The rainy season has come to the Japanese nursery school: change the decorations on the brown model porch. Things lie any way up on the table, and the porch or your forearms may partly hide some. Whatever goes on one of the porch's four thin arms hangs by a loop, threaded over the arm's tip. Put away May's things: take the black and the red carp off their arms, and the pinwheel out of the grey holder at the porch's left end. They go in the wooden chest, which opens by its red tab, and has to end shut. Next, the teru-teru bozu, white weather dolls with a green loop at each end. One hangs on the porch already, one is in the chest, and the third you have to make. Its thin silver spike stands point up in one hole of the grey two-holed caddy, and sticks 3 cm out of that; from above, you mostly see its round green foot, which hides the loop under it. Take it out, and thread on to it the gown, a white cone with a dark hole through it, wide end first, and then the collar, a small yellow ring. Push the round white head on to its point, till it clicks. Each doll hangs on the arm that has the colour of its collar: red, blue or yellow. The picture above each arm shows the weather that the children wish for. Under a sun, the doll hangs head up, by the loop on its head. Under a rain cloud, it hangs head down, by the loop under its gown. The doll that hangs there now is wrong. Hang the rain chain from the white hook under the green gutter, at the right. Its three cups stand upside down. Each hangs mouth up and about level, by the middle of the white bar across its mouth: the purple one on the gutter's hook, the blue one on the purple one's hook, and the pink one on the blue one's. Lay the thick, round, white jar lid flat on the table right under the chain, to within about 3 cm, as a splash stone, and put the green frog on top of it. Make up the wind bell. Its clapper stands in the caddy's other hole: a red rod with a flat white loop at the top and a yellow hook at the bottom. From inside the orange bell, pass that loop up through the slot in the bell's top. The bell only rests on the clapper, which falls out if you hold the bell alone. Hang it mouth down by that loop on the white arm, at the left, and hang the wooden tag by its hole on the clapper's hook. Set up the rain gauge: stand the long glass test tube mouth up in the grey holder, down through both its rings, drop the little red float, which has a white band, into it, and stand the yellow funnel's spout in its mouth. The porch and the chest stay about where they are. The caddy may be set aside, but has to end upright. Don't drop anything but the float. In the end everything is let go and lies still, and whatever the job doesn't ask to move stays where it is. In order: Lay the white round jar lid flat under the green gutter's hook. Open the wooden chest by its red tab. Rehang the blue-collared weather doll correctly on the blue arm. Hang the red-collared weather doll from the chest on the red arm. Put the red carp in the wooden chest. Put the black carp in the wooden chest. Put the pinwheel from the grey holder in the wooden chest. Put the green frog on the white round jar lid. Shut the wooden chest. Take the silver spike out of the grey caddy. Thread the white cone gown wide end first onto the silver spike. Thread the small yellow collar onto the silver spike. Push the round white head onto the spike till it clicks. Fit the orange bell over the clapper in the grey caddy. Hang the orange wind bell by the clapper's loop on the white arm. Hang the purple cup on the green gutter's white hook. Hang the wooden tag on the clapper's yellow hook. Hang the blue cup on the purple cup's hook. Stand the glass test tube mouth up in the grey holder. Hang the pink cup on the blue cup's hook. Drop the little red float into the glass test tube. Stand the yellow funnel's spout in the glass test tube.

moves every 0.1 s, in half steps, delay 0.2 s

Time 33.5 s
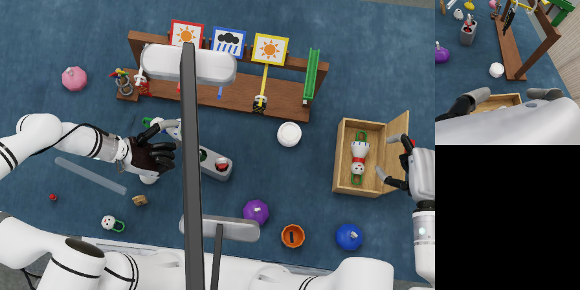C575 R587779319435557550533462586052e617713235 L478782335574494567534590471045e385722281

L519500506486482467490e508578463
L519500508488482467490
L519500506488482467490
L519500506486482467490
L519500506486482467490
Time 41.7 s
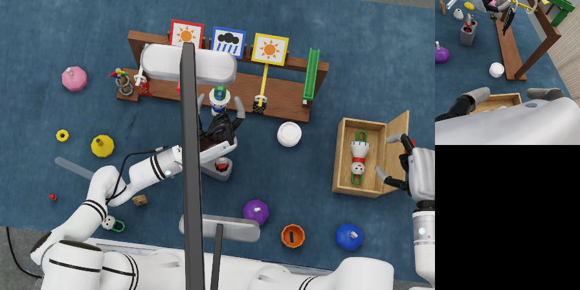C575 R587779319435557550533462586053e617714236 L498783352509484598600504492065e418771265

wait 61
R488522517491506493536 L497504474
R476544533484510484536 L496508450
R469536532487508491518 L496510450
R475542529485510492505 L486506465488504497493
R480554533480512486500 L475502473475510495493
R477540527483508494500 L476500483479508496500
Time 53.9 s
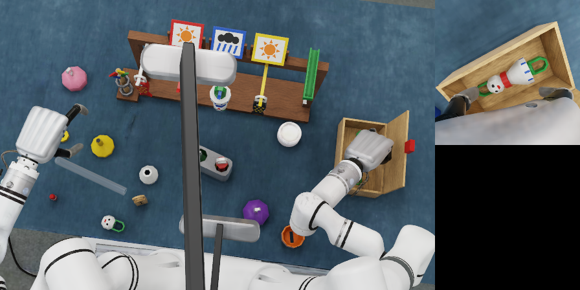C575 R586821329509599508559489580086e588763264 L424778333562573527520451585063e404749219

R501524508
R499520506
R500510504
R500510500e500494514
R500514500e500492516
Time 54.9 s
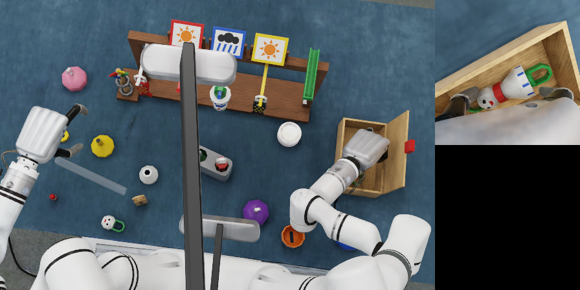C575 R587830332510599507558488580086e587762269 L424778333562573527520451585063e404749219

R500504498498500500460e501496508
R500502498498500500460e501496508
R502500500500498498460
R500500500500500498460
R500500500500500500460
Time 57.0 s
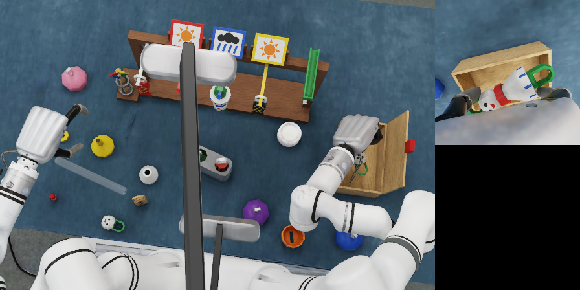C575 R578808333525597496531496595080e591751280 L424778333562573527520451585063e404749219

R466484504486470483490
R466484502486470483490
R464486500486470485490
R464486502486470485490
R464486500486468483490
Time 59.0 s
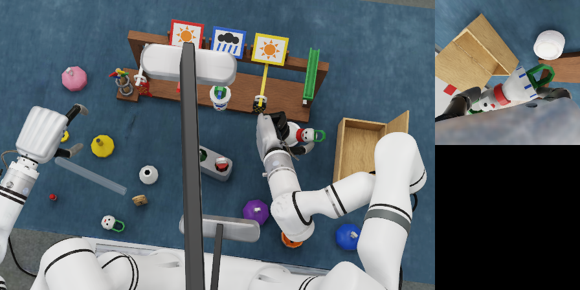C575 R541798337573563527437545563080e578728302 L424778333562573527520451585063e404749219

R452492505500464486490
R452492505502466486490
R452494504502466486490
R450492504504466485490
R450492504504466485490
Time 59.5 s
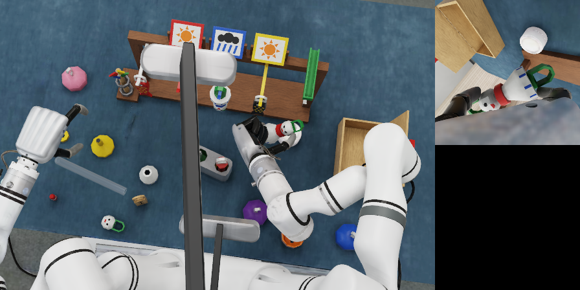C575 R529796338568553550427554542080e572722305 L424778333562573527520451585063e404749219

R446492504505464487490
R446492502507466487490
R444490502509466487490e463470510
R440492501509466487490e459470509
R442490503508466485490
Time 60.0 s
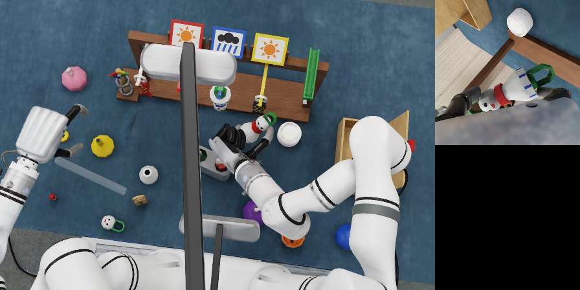C575 R515794338555542572425562522080e566717308 L424778333562573527520451585063e404749219

R442492505510466485490
R442492505511466487490
R440492505513468486490
R438492507515468486490
R441494509514468484490
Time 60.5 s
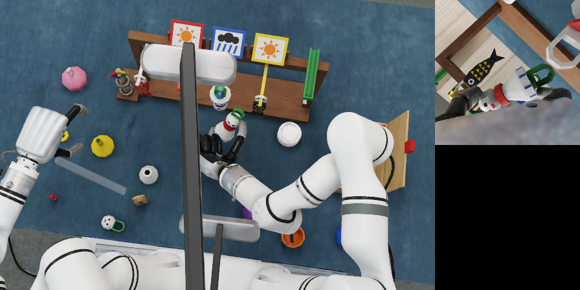C575 R500792339535527590430571505080e556710309 L424778333562573527520451585063e404749219

R443496509514470484490e451476498
R445496510516472484490
R445494512518472482490
R466498506511484489490
R474498505509486491490
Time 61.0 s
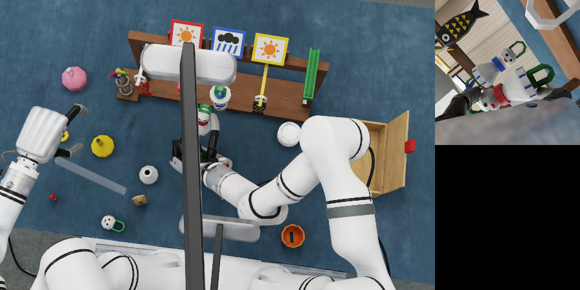C575 R486790342511510599441581499080e545706308 L424778333562573527520451585063e404749219

R471500507511482489490
R469498508511484491490
R480498504507490493490
R484498502505492493490
R484498504505492493490
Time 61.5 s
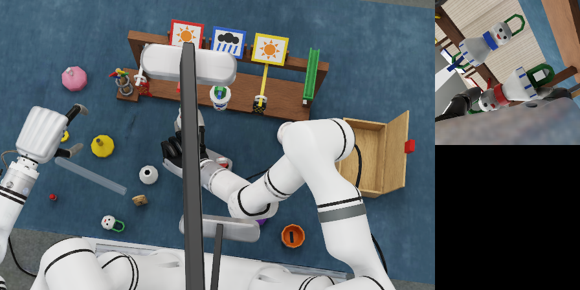C575 R479790343500502600448585499080e539704307 L424778333562573527520451585063e404749219

R484498504506492495490
R486500504506492495490
R484500504505492493490
R482498504507492493490
R488500501506494495490
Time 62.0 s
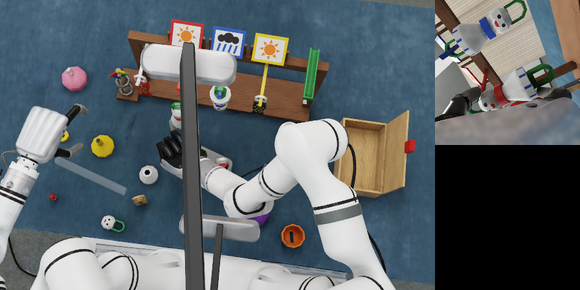C575 R476790344493497600453588499080e537703306 L424778333562573527520451585063e404749219

R494502501
hold
hold
hold
hold
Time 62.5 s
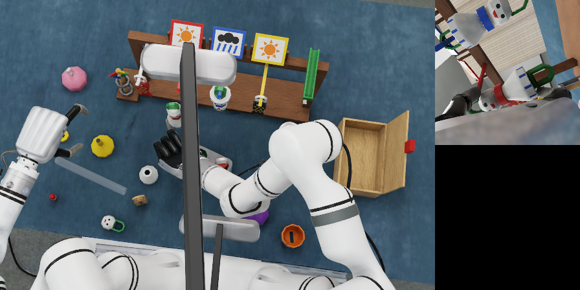C575 R474790344490495599455589500080e536703306 L424778333562573527520451585063e404749219

R504498514498498504490
R507498529497496506490
R513496541497498506490
R513496539497498506490
R508498533
R503498530
R501498522
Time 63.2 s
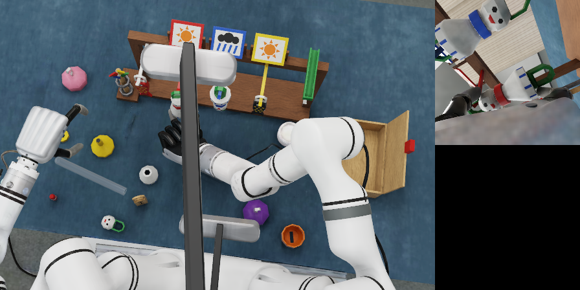C575 R477790353488498599451587496080e544704308 L424778333562573527520451585063e404749219

R502498516
R501502512
R501506512
R501506508
R499506506
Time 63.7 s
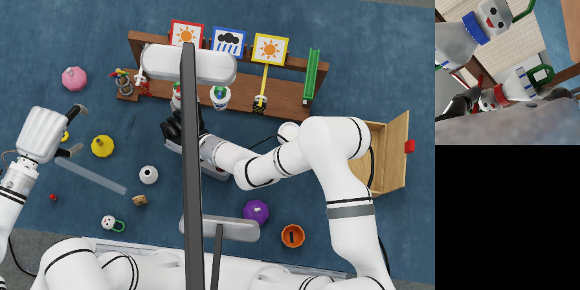C575 R478791357488497599451587497080e546705308 L424778333562573527520451585063e404749219

R499506508
R499506508
R498502504
hold
hold
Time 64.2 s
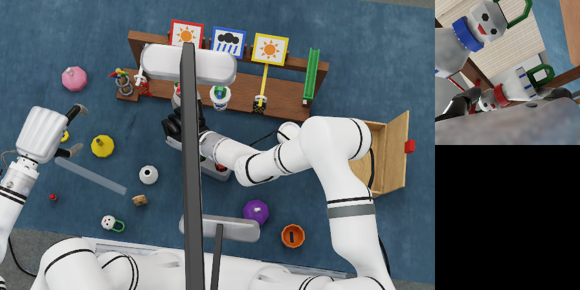C575 R478792359488497599451587497080e547707308 L424778333562573527520451585063e404749219

hold
R498500498500500502520
R500500498500500502520
R500500498500500500515
R500500500500500500505
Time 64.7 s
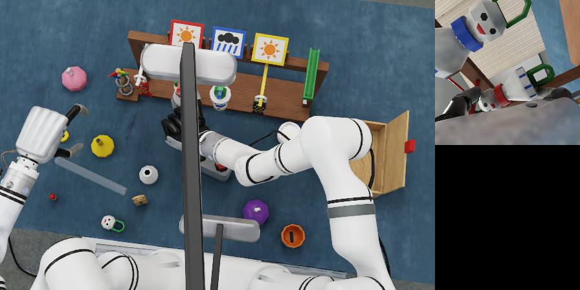C575 R477792358488497599450587497087e547707309 L424778333562573527520451585063e404749219

hold
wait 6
R505500471
R507502441
R506506449
R490496469495502513460
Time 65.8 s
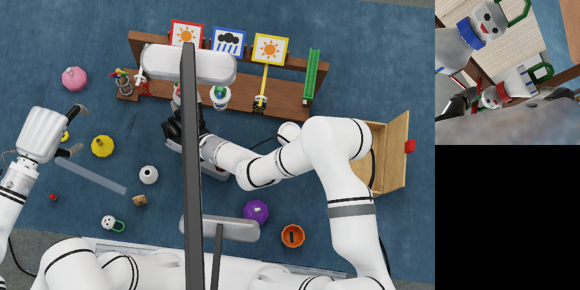C575 R478792353488497599450586497089e548709309 L424778333562573527520451585063e404749219

R479488476495506527460
R469486479494504535484
R468488488492504535500
R468486500492506535500e524552495
R466486500492506535500e517554492
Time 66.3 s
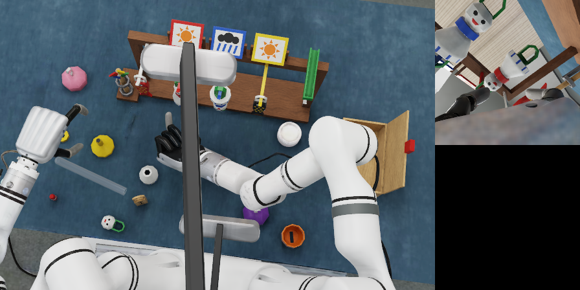C575 R473790347492500600432573495052e553718309 L424778333562573527520451585063e404749219

R468486502494506535500
R468490504492506535500
R468494506492504535500
R468494506494504535500
R471496507494506533500
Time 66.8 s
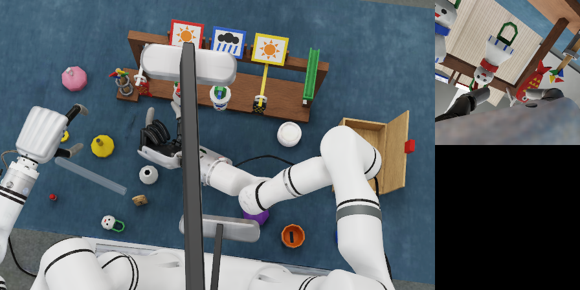C575 R466787349497506600411546495052e558733305 L424778333562573527520451585063e404749219

R471498507492504535500
R482498502496502521500
R484500502498502514500e479514494
R481502506492504521500e471512495
R481498506498502520500
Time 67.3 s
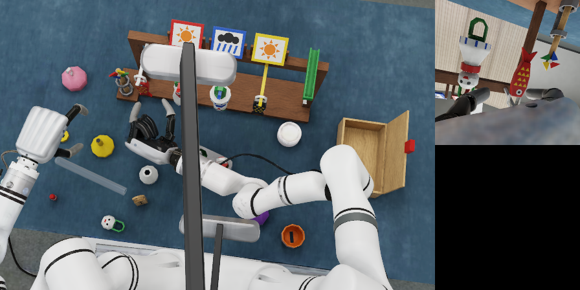C575 R460787351500513599402522497052e558746300 L424778333562573527520451585063e404749219

R488500499499500510500
R490502501501500508500
R488504503498502514500
R486502504498502516500
R484500502498502516500e465506494
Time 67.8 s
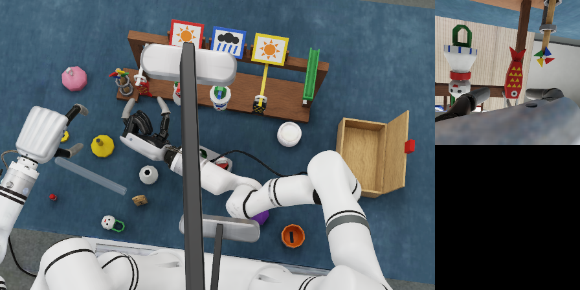C575 R457787353500516599400508499052e553749298 L424778333562573527520451585063e404749219

R490498503499502510500e470498499
R494500499
hold
hold
hold
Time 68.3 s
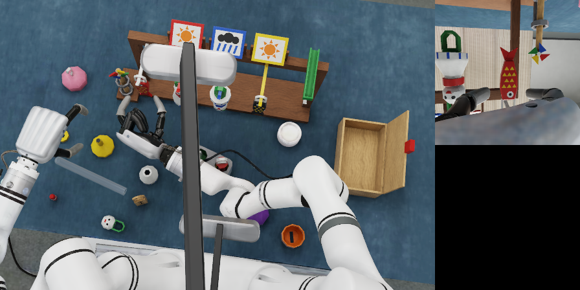C575 R455787353500517599400500500052e548750297 L424778333562573527520451585063e404749219

hold
R500504514
R501506526
R501504528
R498504520
R498504514
R497502508
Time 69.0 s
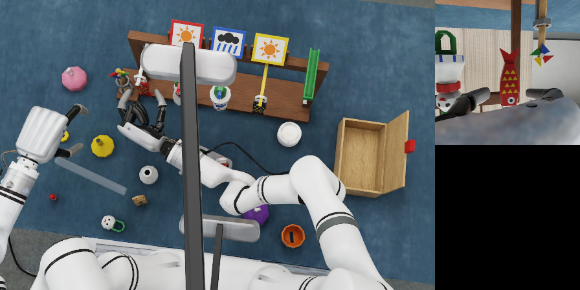C575 R456788359500517598400500500052e546749297 L424778333562573527520451585063e404749219

R497502506500498500491e487490506
R499502510500498500491e484488504
R502500516
R502500518
R499500508
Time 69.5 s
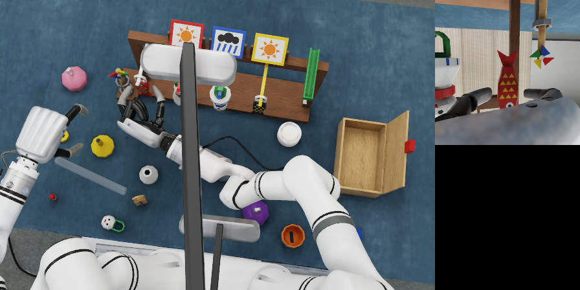C575 R455789362499518598400500499045e544748297 L424778333562573527520451585063e404749219

hold
R498502498
R498502498500500500460
R500502498500500500460
R500500498500500500476
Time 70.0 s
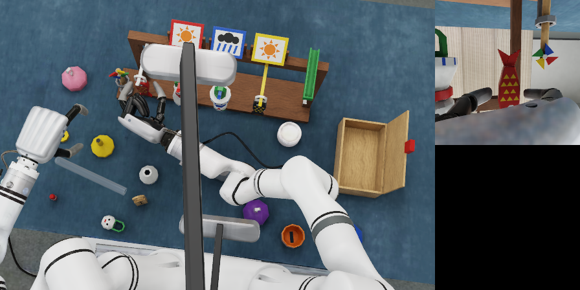C575 R455789363499517599400500499029e543748297 L424778333562573527520451585063e404749219

R500500500500500500476
R500500502500500500476
hold
hold
hold
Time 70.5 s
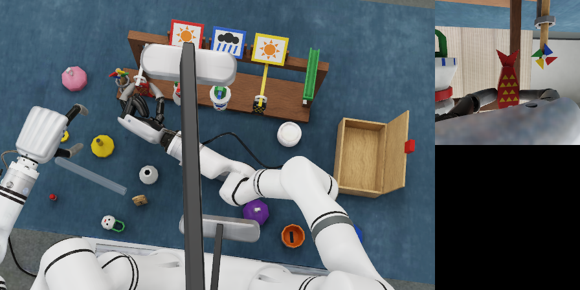C575 R455789363499517599400500499029e543748298 L424778333562573527520451585062e404749219

hold
R500488496
R499478494
R496480468
R496490444
R522500445495500509490
R554502466494504517490
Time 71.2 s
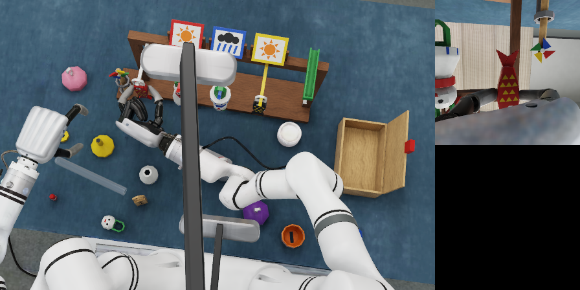C575 R454786356499515599400502499029e547747298 L424778333562573527520451585062e404749219

R568500478496504515490e540506499
R566498478496502515490e538502500
R571498484498504516490
R572500482498504516490
R547500487497502510490
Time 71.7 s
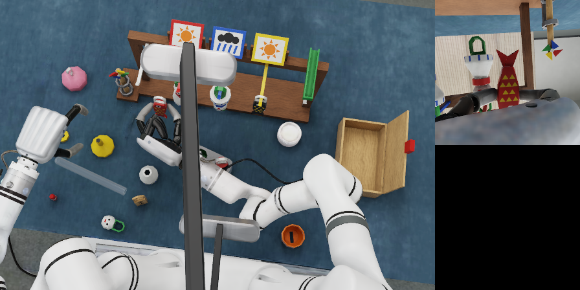C575 R470786349499520598401488502029e556750297 L424778333562573527520451585062e404749219

R547502491495504513490
R561504485494506517490
R571506484494508519490
R545502489495506513490
R547504491495508513490
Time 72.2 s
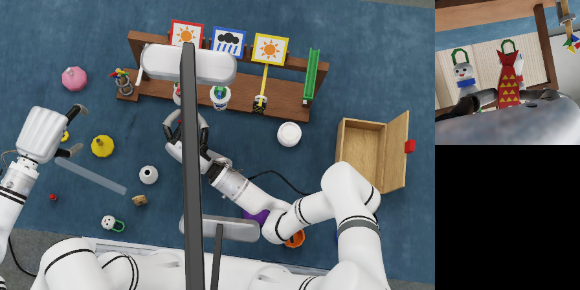C575 R485788345500525597404474506029e564753293 L424778333562573527520451585062e404749219

R561510489490510519490
R567512488490510521490
R567512488490512521490
R569516490488514521490
R558514493490512517490
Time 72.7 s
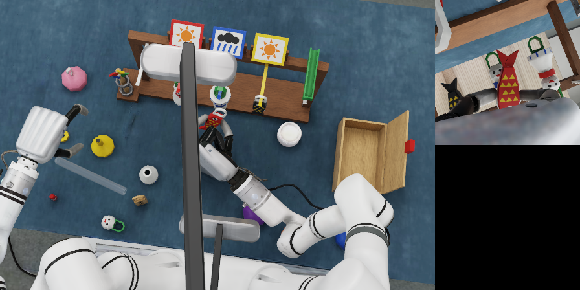C575 R499791342503533594410461517029e571758287 L424778333562573527520451585062e404749219

R558514495490514517490
R564518495488518521490
R556516496490516517490
R554516498490516515490
R564518501488520517490
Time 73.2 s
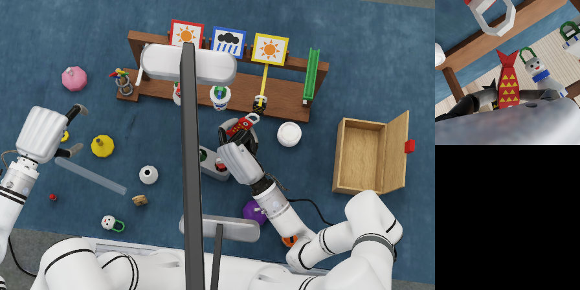C575 R514795341508544589421449533029e576762279 L424778333562573527520451585062e404749219

R555516502490516515490e520510467
R555514504490518515490e518510468
R565516505490522517490
R555514504492518515490
R555514508492518515490
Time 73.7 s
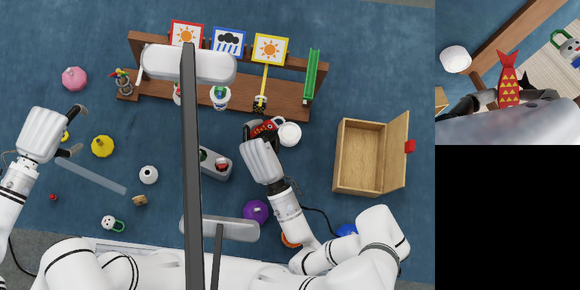C575 R529800341514555582436442550029e580764273 L424778333562573527520451585062e404749219

R564516511490522519490
R555512510493520513490
R553512510494520515490
R564514513492526519490
R552510510495520513490
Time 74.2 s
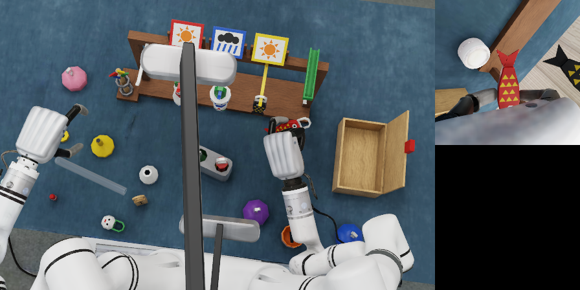C575 R542805343518564575453439564029e582765269 L424778333562573527520451585062e404749219

R550510510496520515490
R562514515492526519490
R546510511496520515490
R542510511496520515490
R556514514494528521490
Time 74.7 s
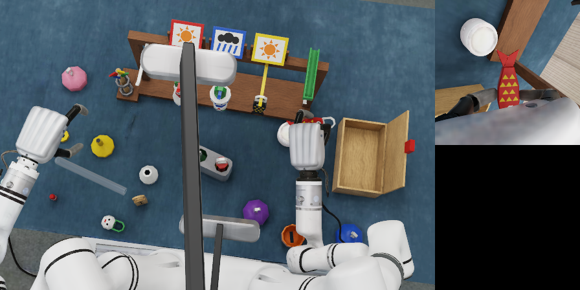C575 R555808346523571567475438574029e582766266 L424778333562573527520451585062e404749219

R564514515495532523490
R558512513495532523490
R552512512495532525490
R548512511495532525490
R541510507497530523490
